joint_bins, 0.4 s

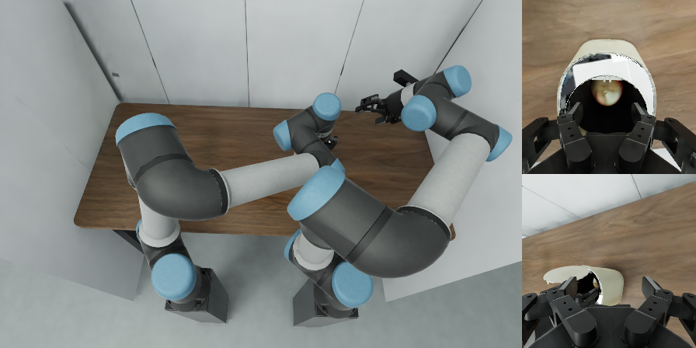R joints -220 -95 103 -94 -57 -34, 507 -325 270, 31 45 -84, -4 -87 -48, 85. L joints -238 -75 99 -123 -80 134, 472 -168 138, 22 -4 -97, 18 98 0, 65. Camera -151 9 1010, 50 1 -87, 4 -100 1

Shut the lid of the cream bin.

153 124 136 108 128 158 255 130 106 123 155 128 130 195
